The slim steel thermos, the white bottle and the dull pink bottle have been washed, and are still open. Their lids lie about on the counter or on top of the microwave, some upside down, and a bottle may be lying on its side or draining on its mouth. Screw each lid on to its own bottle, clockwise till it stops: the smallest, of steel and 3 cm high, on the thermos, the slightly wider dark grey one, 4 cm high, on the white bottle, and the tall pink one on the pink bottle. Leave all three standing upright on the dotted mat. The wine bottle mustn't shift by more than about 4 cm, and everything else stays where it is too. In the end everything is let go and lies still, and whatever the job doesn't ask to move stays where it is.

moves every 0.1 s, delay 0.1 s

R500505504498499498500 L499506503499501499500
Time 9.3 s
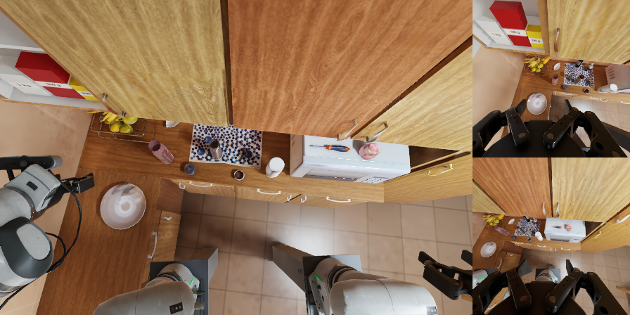C575 R606642240496588548600504502089e595664124 L387679287498589546600501503089e445616151

R500510509496498495500 L498511506497502499500
R500521520492495490500 L496524514494503498500
R500528527490493486500 L494531520492504497500
R502540536486491482500e503463512 L492545527491507495500
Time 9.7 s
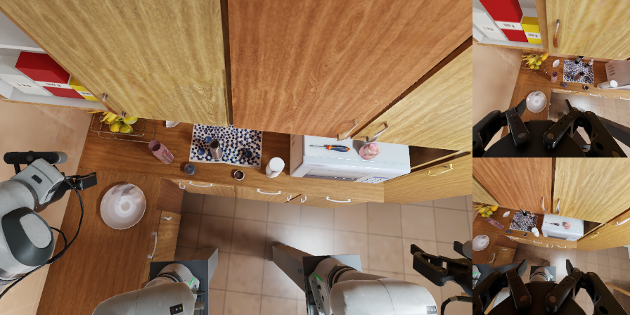C575 R606649244503592540599494508089e596659126 L386686290501592540600499499089e441612158

R502546541484489479500e502454518 L490551530490508495500
R504550544483488477500 L490556530491509494500
R504549543484487478500 L490556530493509494500
R506551540484486479500 L490557527497510493500
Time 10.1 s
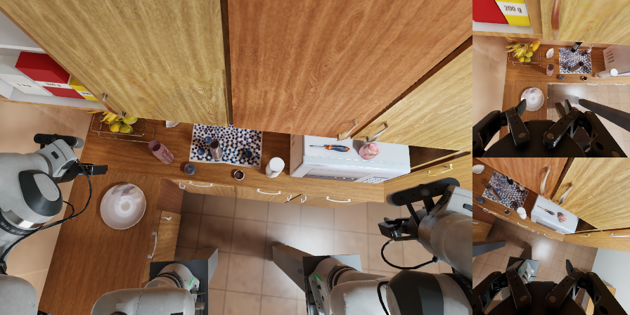C575 R608669261527594519590468530089e597640135 L383709301512596525599490488089e431603187

R508552539484485479500 L490558526499511494500
R509553539485484479500 L491559525502511493500
R510553538485483480500 L491560524504511492500
R513554536485482481500 L493561523507511491500
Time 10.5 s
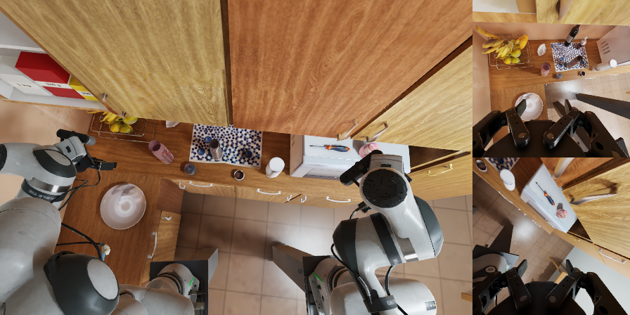C575 R611692277553584507566453559089e595618155 L380734310525594521594481472089e429606222

R515555536485481482500 L493561522509511491500
R516554534486479484500 L494560521512510491500
R516554532487478485500 L494561520514510490500
R518553531488477486500 L496563521516510490500
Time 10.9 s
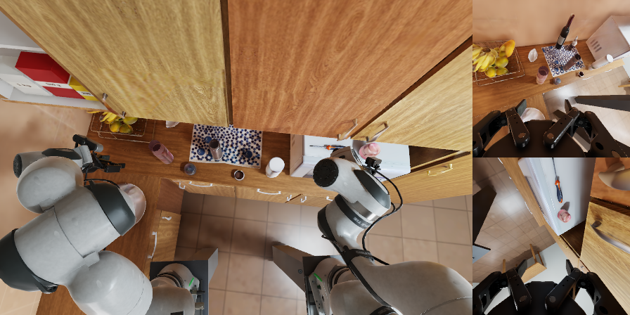C575 R616713289570571507536456582089e590604183 L378758317539588526586475456089e426620249

R519552532488475487500 L497563521516509490500
R521549533489474489500 L499560521517508491500
R522547532490474491500 L501557520518507491500
R524544532491474492500 L503554520519506491500
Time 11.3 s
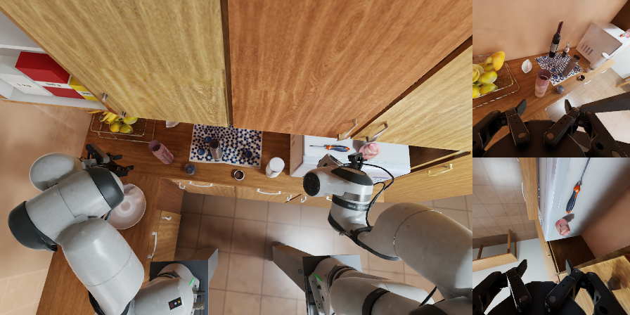C575 R625737303577559525489473596089e590602217 L378788325557572540574476437089e407647263

R524542534491473493500 L505552520520506491500
R525540534491473494500 L509546521520505492500
R525539533492474494500 L512542522520504493500
R522532528494478495500 L513533520517503495500
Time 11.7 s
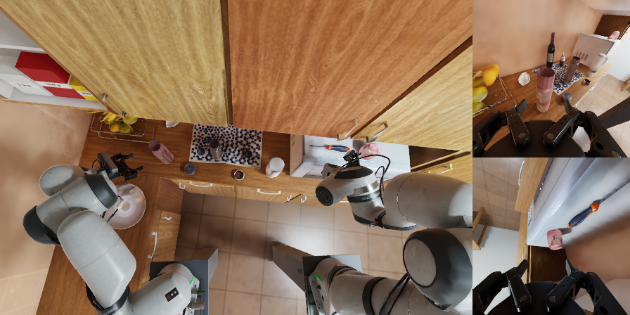C575 R634752315570556544454489588089e597608238 L381807331568553551566486426089e393671264

R517527524495481497500 L512526518515502495500
R511516516496487498500 L509514513510502497500
R509511510497492499500 L506509509506501498500
R502505505499497499500 L502502505
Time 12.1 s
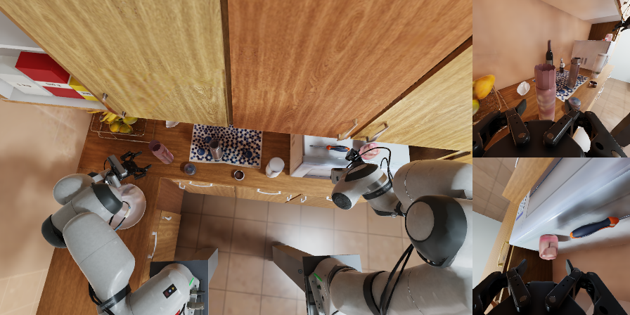C575 R643764325559556558430499572089e605615250 L386819338573536558563499422089e388693260

R500503502 L500500502
hold
hold
hold
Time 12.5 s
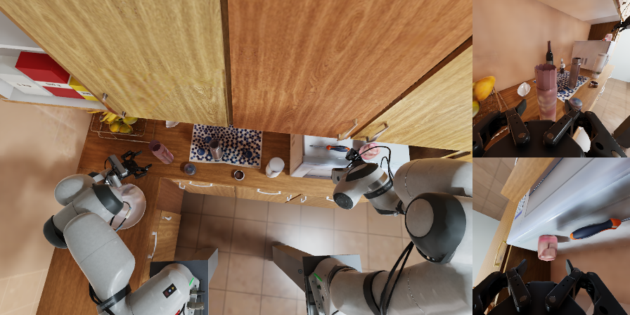C575 R643764326558556559429500570089e606616251 L387819339573535559563499422089e388694260

hold
hold
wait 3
R504504502 L503502503
R508507505 L505505506
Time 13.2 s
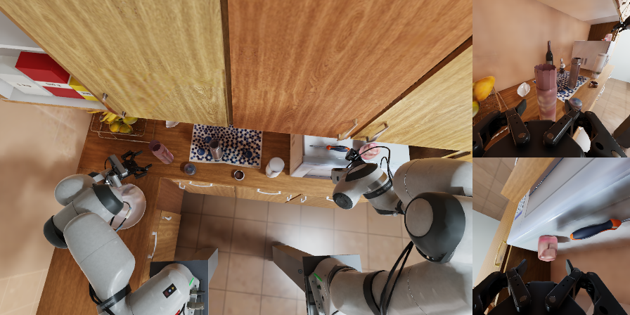C575 R643765325558556559429500570089e606616251 L387819339573535559563499422089e388694260

R514513511 L511510512
R517517515 L516513516
R518518517 L520513519
R517517518 L521512519
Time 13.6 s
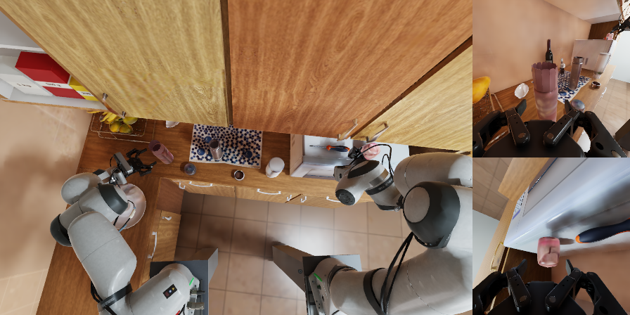C575 R648769329559555559429500571089e609621256 L391822343574534558562499422089e390698260

R515514517 L519511518
R514514515 L518510517
R510510510 L513508512
R506507507 L508505508
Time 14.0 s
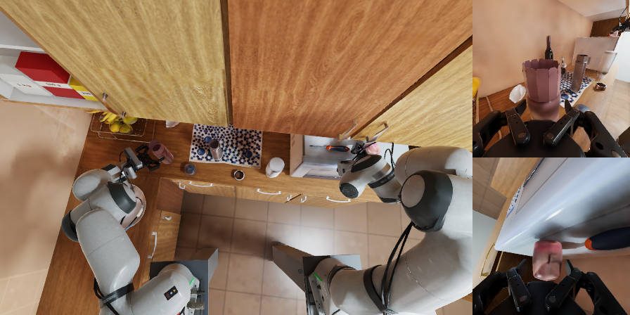C575 R655776336559555559429500571089e613628262 L401827351574534558562499422089e395703263

R502502503500499501460 L502502504500499500460
R501501502500499501460 L500501502500499500460
R501500501499500501460 L499501501500500500460
R501500501499500500460 L500500501500500500460
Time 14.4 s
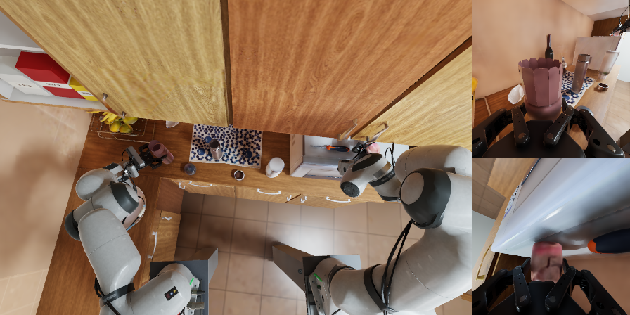C575 R656777337558556559429500570073e614629263 L402828352573534559563499422073e396704263

R500500500499500500460 L500500500500500500460
R500500500500500500460 L500500500500500500460
R500500500500500500460 L500500500500500500460
R500497499 L500495498
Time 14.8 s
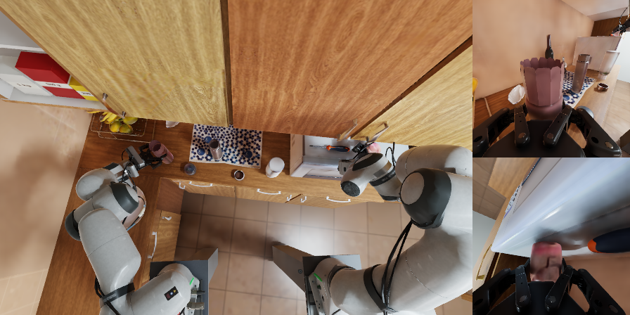C575 R656777337558556559429500570069e614629263 L402828353574534559562499422070e396704263

R499494497 L500491497
R492485492499498500490 L504479493498503499490
R485477488498496500490 L508470490497506499490
R469471484498492500490 L519464483494511498490
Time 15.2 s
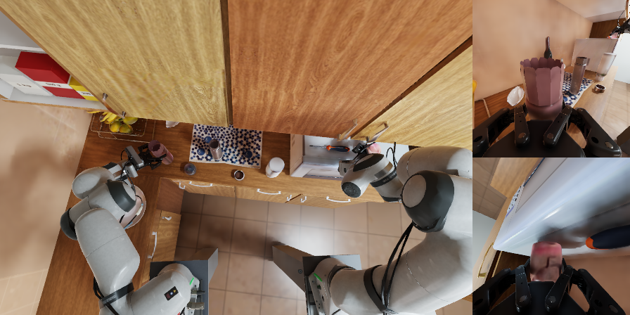C575 R655775336558556559428501570069e613627261 L403825351574534557562498421070e395700264

R458471482497490501490 L527464479492513497490
R444477482497489501490 L538472476492516496490
R438482485497488501490 L543478475492517496490
R432491486497487502490 L546487474493516497490
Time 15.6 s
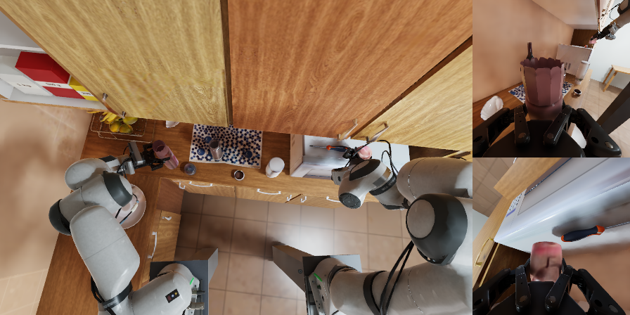C575 R634764329547560565418503557069e605615249 L417810342587535535542486410070e399684268

R432495487498487503490 L546490475495515498490
R432497489498488504490 L548495475496515498490
R431499489499488504490 L548498476496515498490
R431500489499488504490 L548502477497514499490e513497506
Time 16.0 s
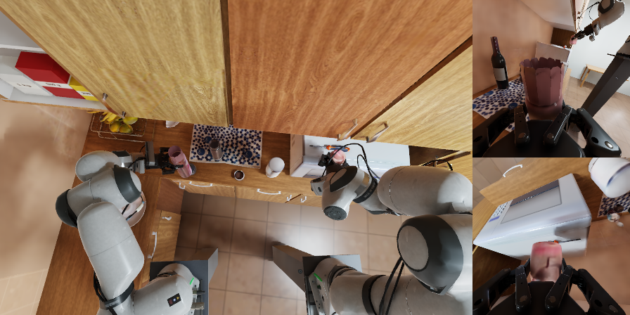C575 R604763324530565570408500539069e596611243 L437807331593534511519478404070e406680272

R432501489499488504490 L548503476498513499490e513499506
R432502489499488503490 L548506476498513499490
R431503490499488503490 L548508475498514499490
R431505489500488504490 L551511476499514499490
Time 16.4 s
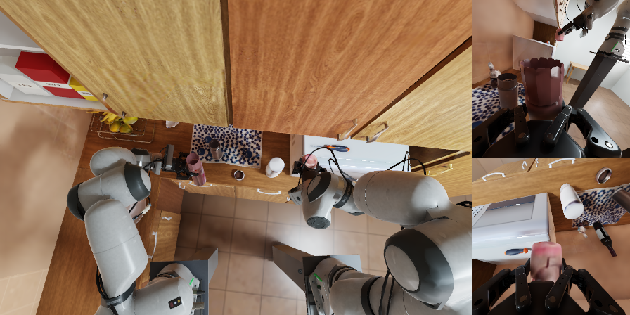C575 R574763320512567573402495521069e589610243 L458809320594532491499475403070e413680275

R432507490500488504490 L551511476500513499490
R433508489500487503490 L550512475500513499490
R432509489500487503490 L551512474500513499490e518511504
R434513488500487502490 L555513473501514499490e519512503
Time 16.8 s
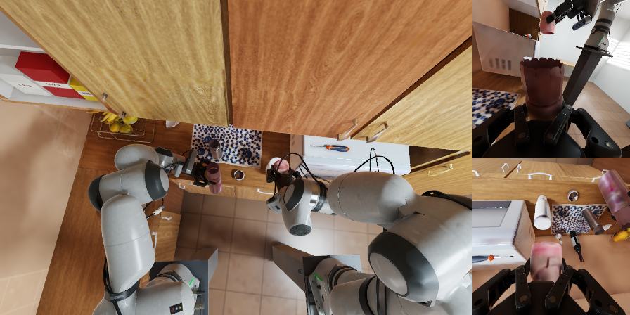C575 R544766314494568573401490502069e582613246 L481814309591531471479475406070e425684279

R436518488500486502490 L556513473501514499490
R446524488500487501490 L552512474502513499490
R455528489500489500490 L550511476502512500490
R469528491500492500490 L538506482502508500490
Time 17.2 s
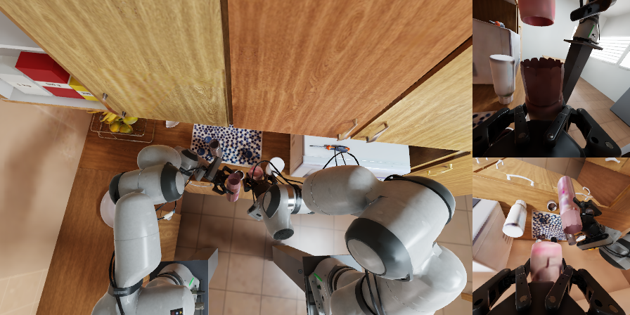C575 R519775308479568570402488482069e575621255 L504820296584530454459477411070e435689280

R477525493500494500490 L526502488501506499490e507505500
R491516497500496500490 L511498496e496502500
R496510499 L503497499
R499503500 L499498501
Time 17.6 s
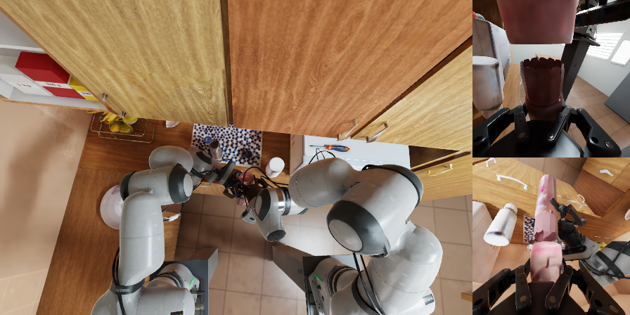C575 R511784305474569568404488475069e570630262 L515821292580531448453479414070e440691280

L501497500
L501498500
hold
hold
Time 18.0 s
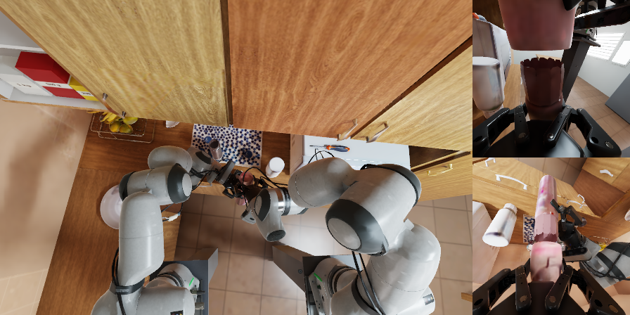C575 R510785305473569568404488475069e570631263 L514821292580530449453479414070e440691280

hold
R500501500
R501502499
R501506498
R501508497
R501511497500502499490
R500511497500504498490
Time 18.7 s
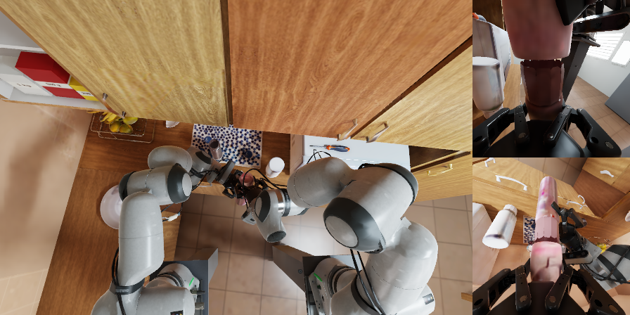C575 R511787305474568568404488475069e569632264 L514820292580530449453479414070e440690280

R500511497499507498490
R500511498499509498490
R500510499499512497490
R500510498499514496490
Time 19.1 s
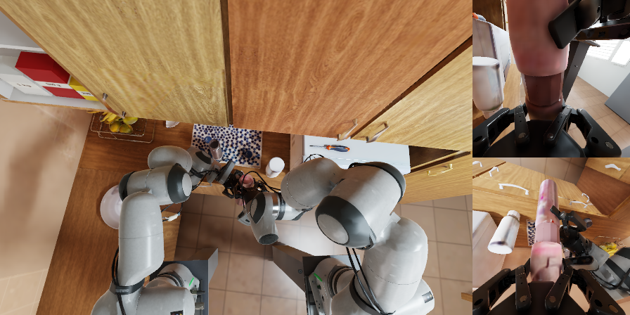C575 R511791304483570570402489486069e566636265 L514820292580530448453479414070e440690280

R500509498499515496490
R501509498499515496490
R501508498499512496490
R500507498499510497490
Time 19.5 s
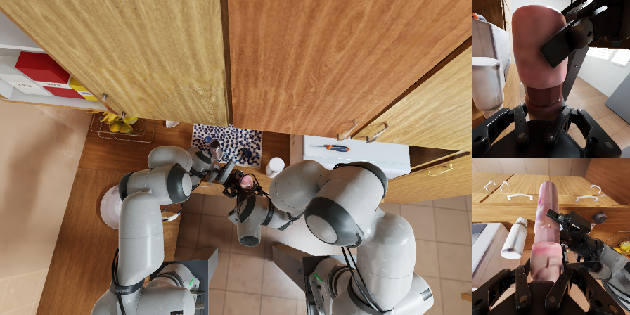C575 R512795303501571571400494508069e561640266 L514820292580530448453479414070e440690280

R500505499499507498490
R500503499499505498490
hold
hold
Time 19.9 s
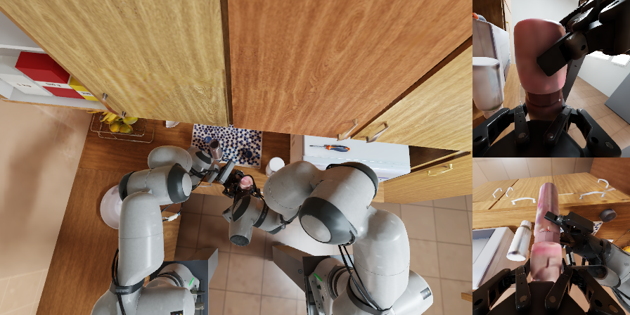C575 R512797303509571570401496517069e558643266 L514820292580530448453479414070e440690280

hold
hold
R501503499499504499490
R501505499499507499490
R500509498499512497490
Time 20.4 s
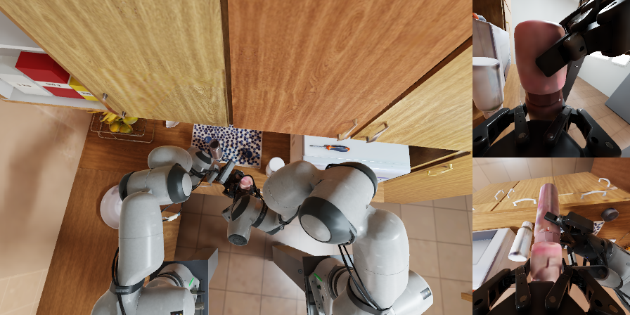C575 R512797302513572569402497521069e558644267 L514820292580530449453479414070e440690280

R501511497499516496490
R500510497499514496490
R500507498499510498490
R500502500499505499520
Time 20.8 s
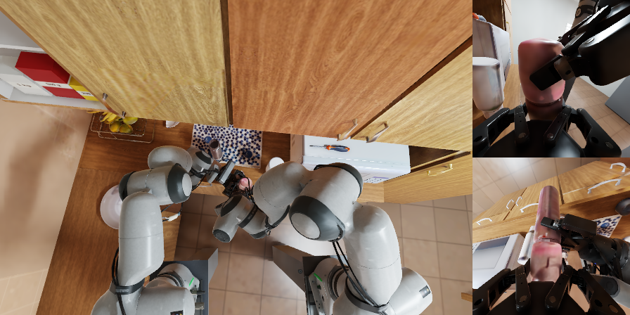C575 R512801302528571564407502538069e554650268 L514820292580530449453479414070e440690280

R501501500500501500520
R500501500498500502520
R500501499495500503513
R500500500488500507500
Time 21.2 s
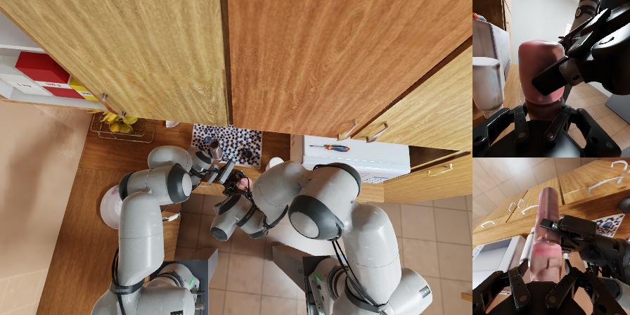C575 R512802301530573561409502542087e555651269 L514820292580530449453479414070e440690280

R500499498482500510500
R501498498474500513500
R501499496470500514500
R499498496468500515500
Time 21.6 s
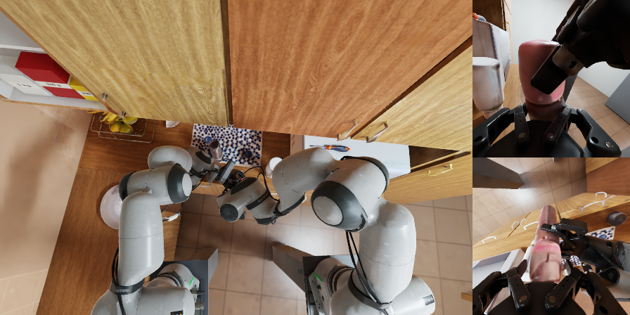C575 R512802300516592536409500542089e570647273 L514820292580530448453479414070e440690280

R498498495468500514500
R496499495472500512500
R496499496476500510500
R497499497484499507500
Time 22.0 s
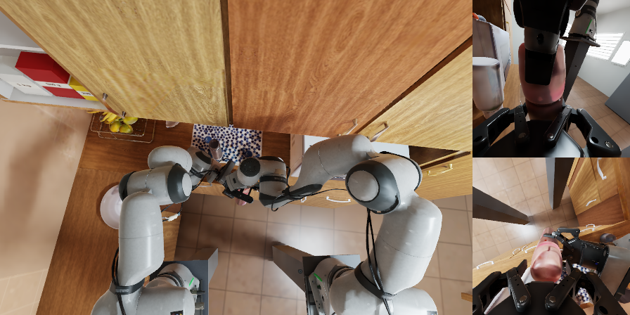C575 R512802299497600494410500543089e591652280 L514820292580530448453479414070e440690280

R498498499490499504500
R498499498496500502460
R498500498498500501460
R500501499500500500460
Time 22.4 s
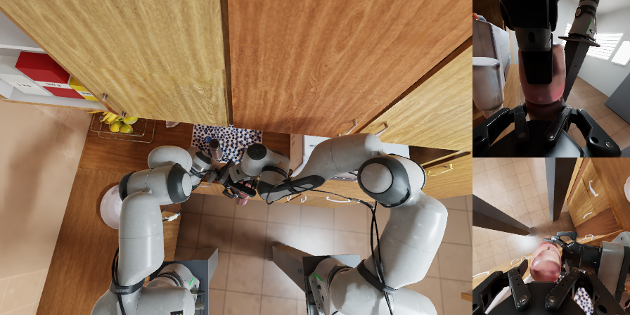C575 R511801298491598481409500542081e599658282 L514820292580530448453479414070e440690280

R499501499500500500460
R499503499500500500460
R499505499500500500460
R499506499500500500460
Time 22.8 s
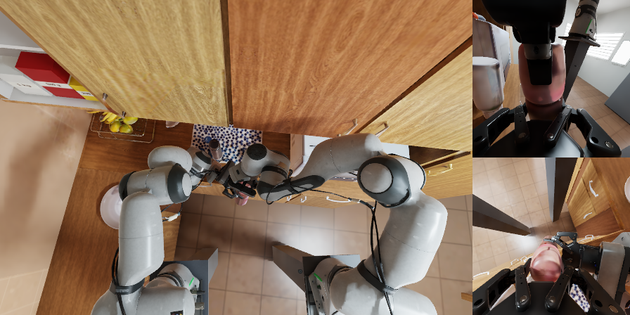C575 R511801298491598481409500542070e599658282 L514821292580531448453479414070e440690280

R499507499
R500506499 L501498500
R500506499 L502497501
R500505499 L502497501
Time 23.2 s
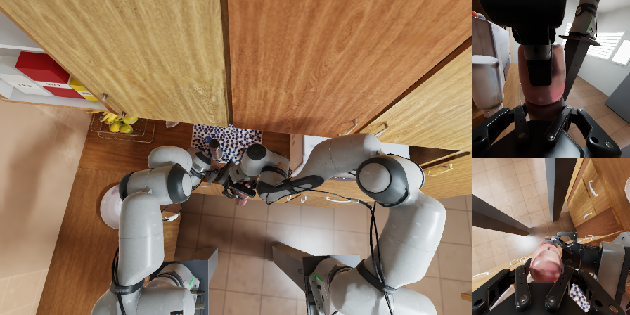C575 R511802298491598481409500542070e599659282 L514821292580531449453479414070e440690280

R500505499 L502497501
R500505498 L501497500
R500505498 L501497500
R500505498 L501497500
R500505498 L501497500
R500505498 L501497500
R500506498 L501498500
R500506498 L501498500
R500506498 L501498500
R500506498 L501498500
R500506498
R500506498
R500507498498516497490
R500508497497531494490
R499508498497535493490
R499508498497536493490
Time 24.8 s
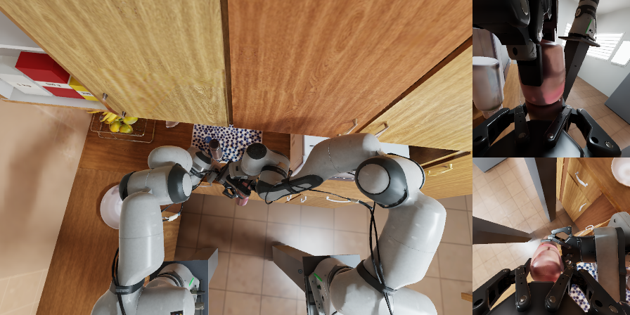C575 R511802298491598481422505562070e598657282 L514820292580530448453479414070e440690280

R499507498499519496490
R499506498 L498504500
R500505497 L499504500
R500505498 L499504500
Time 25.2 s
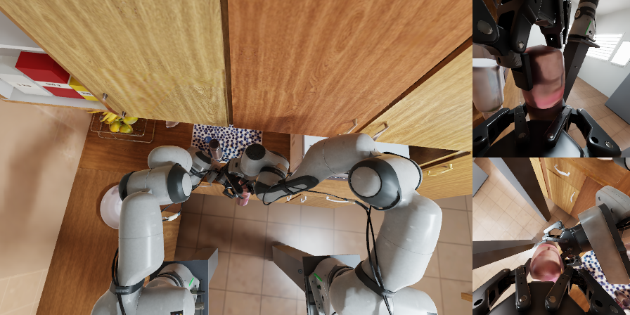C575 R511802298492598481445511583070e593655281 L515820292580530448453479414070e440690280

R500505498 L499503500
R500505498 L499503500
R500505498 L499503501
R500504498 L499503501
R499504498 L499502500
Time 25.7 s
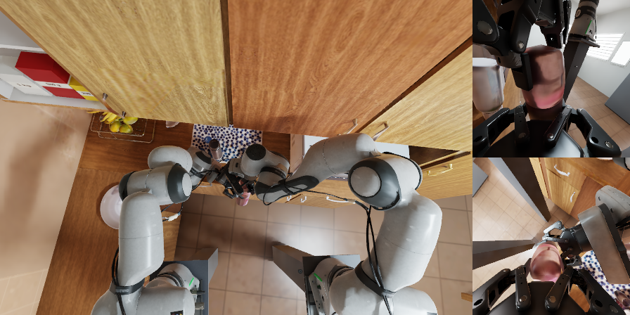C575 R511803298492598481445511583070e593655281 L515820292580530448453479414070e440690280

R499504498 L498502500
R499504498 L498502500
R500503498
R500502499
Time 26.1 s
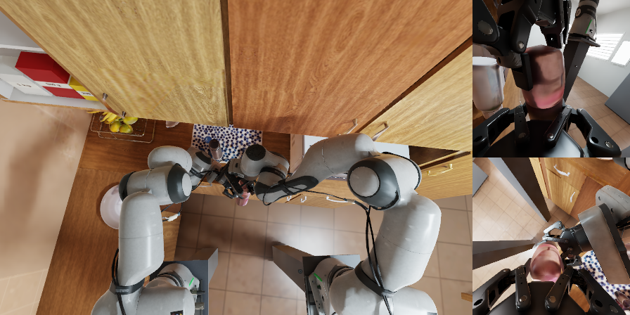C575 R511803298492598481445511583070e593655281 L514820292580530448453479414070e440691280

R500502499
R500502498
R500502498
R500502498
R501502498
R501502498
R501502498
R501501498
R501501498499508499490
R501501498498517497490
R501501499497531494490
R501500499496542491490
R500500498496546490490
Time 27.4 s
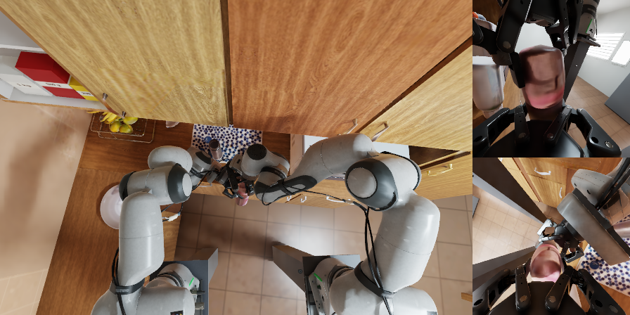C575 R511803298491598481471516594070e592654281 L514821292580530448453479414070e440691280

R500500498496547490490
R500501498496546491490
R500501498496546491490
R500500498496546491490
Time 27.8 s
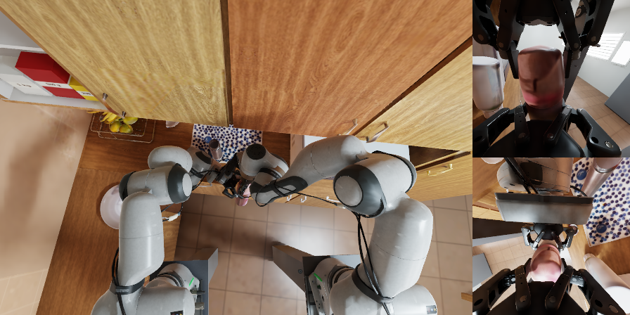C575 R511803298492598481551521583070e582649278 L514821292580530448453479414070e440690280

R500500498496546491490
R500500499497534494490
R499500499498522496490
R499500499499511498490
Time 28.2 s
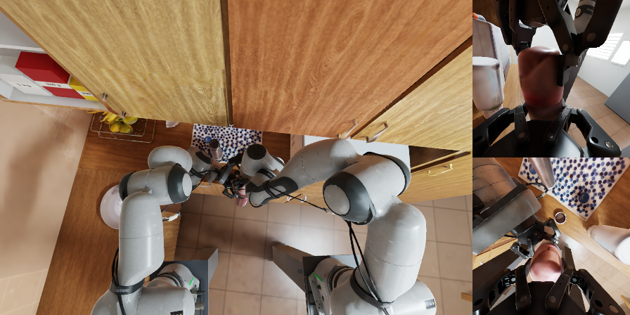C575 R511804298492598481590516541070e576646275 L514820292580530448453479414070e440690280

R499499499500504500490
hold
hold
hold
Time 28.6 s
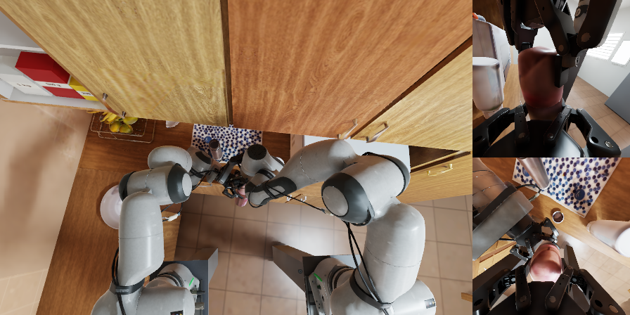C575 R511804298492598481592515535070e575646275 L514820292580530448453479414069e440690280

hold
R499499500
hold
R499498500500500500520
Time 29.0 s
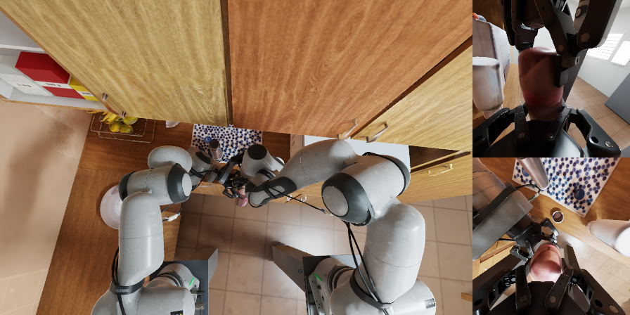C575 R511804298491598481593515535070e575646275 L514820292580530448453479414069e440690280

R500496501500500500520
R501488502500500500520
R503481504500499500513 L498503499
R507472507 L496503503499499502490
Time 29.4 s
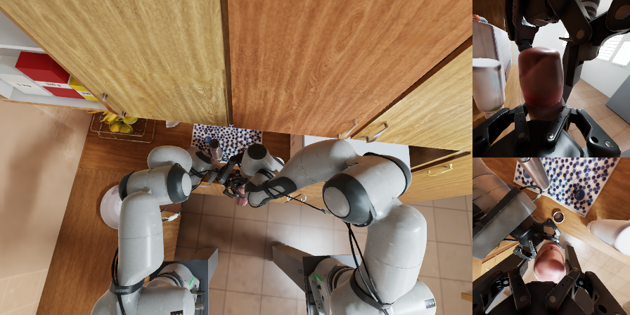C575 R510801298491598481593515534088e576644274 L515820292581530449453479414069e439690280

R509468508500498499500 L496502508498496503490e491500500
R512472507501498499500 L498497523496489505490e488494500
R515477506502498499500 L499492534494484507490
R518488505502498499500 L503485547495478509490
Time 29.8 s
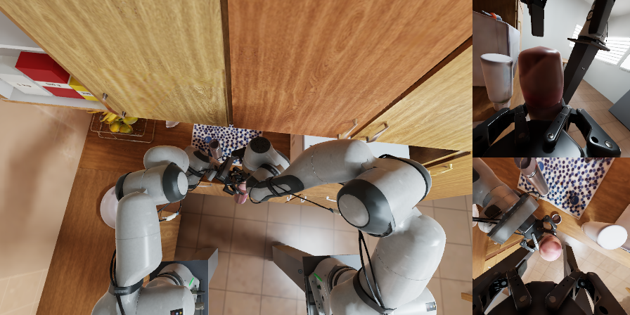C575 R513790301492598482593514535089e580636270 L514820297583532454462474411069e437690280

R520495505502497499500 L509482556496474510490
R521502505502497499500 L515484560500471509490
R521506505502497499500 L517488561504472507490
R521507505502497499500 L517498560509474504490
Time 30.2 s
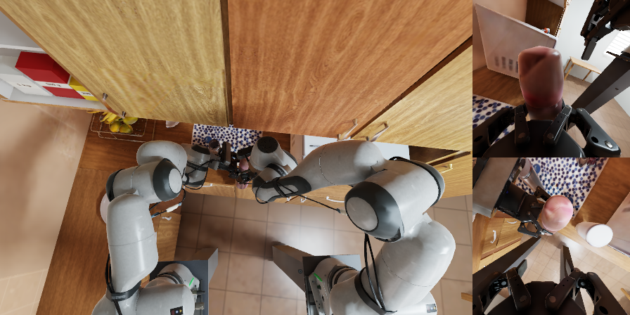C575 R519788302493598484592513537089e582632268 L517813321590542486501466406069e435679280

R519506505502497499500 L516505558513476503490
R517505505502497499500 L512514549515480501490
R515505504502498499500 L509516539515484501490
R512503504 L504516527513490500490
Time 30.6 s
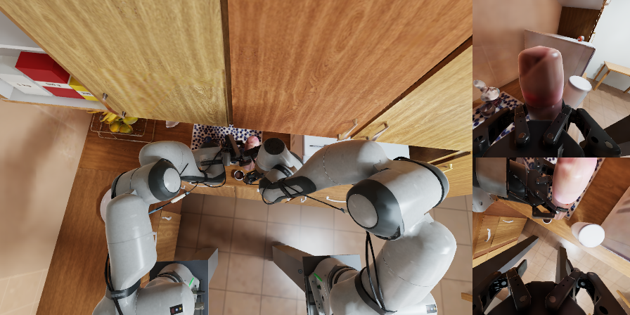C575 R527791304494599486591511540089e584632268 L524815347586544527537485408069e436684280

R510502503501498499500 L502514519511493500490
R507501503 L503513510509496500490e598488494
R506501503 L506509514510496501490e594496488
R505501503 L505508516509497500490e561510487
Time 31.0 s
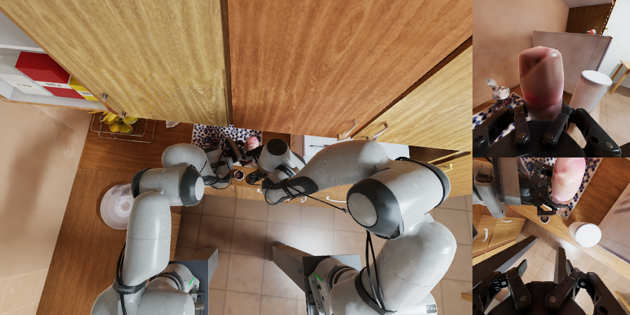C575 R529792304494599487591510541089e584633268 L525821352582540540546495411069e452688279

R505501502 L498515506505499500490
R504501502 L491516500
R503500502 L494507505
R503500503 L503504501e517507493
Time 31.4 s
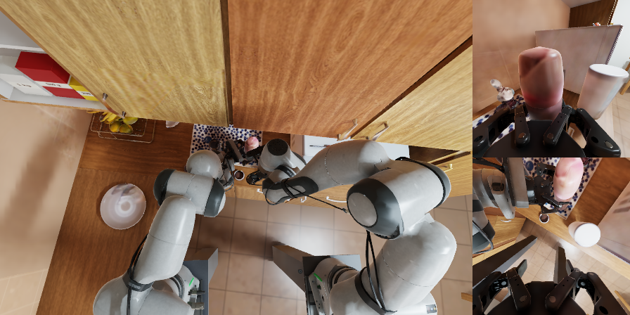C575 R530792304495599487591510541089e585633268 L524826355582537545548501412069e466693276

R503500503 L504506499e523507491
R503500502 L501505499
L499505498
L497505498
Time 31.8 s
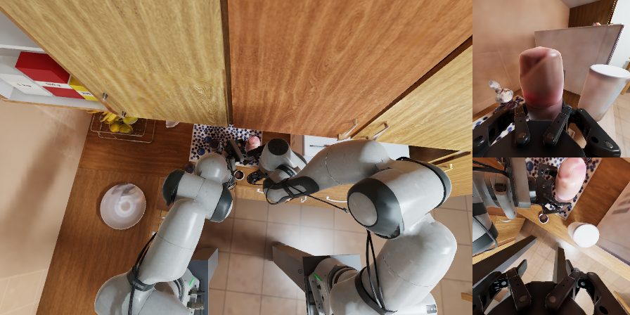C575 R531792305495599487591510541089e585633268 L526826355582536545548501412069e471694274

L498505498
L499504498
L499504498
L499504498
L499504499
L499504499
L499504499
L499504499
L499504499
L499504499
L499504499
L499504499499500501521
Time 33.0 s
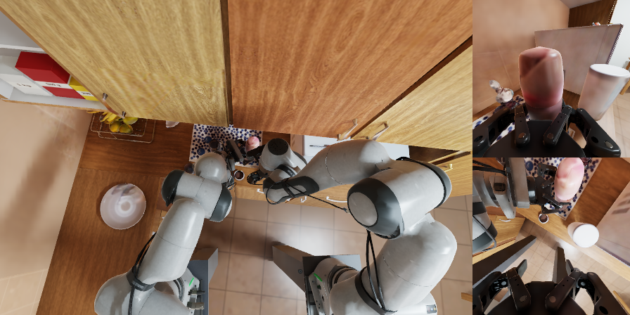C575 R531792305495599487590510542089e585633268 L526827355582536545547501412069e470694274

L498504499500500501521
L497503497500500501521
L497498498500501499513e514500494
L490492496e517493494
